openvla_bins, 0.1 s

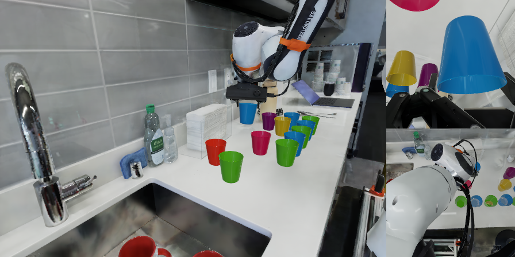R 230 -94 884, 23 57 79, -93 -11 35, 78. Camera 375, -4 -95 -31

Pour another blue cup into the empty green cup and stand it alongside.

133 135 108 117 144 136 108
